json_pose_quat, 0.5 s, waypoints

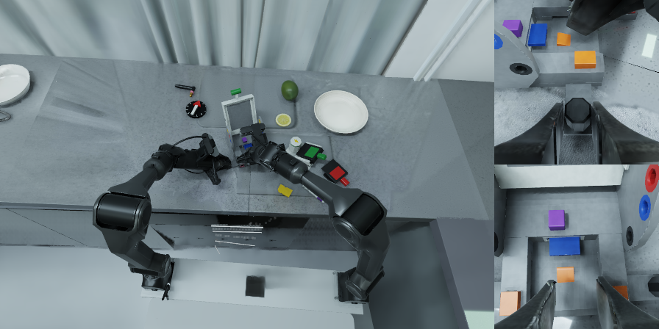R 371 24 44, 53 21 -82, 39 -92 2, 29. L 333 118 29, 32 -69 -64, -91 -42 0, 18. Camera -115 28 873, 47 2 -88, 6 -100 1
{"right": {"position": [0.371, 0.024, 0.044], "rotation": [0.051, -0.936, -0.192, -0.292], "gripper": 0.029}, "left": {"position": [0.333, 0.118, 0.029], "rotation": [0.226, 0.762, -0.490, 0.357], "gripper": 0.018}}

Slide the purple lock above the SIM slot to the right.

{"right": {"position": [0.390, 0.046, 0.058], "rotation": [0.071, -0.914, -0.198, -0.347], "gripper": 0.030}, "left": {"position": [0.332, 0.119, 0.026], "rotation": [0.224, 0.763, -0.493, 0.352], "gripper": 0.000}}
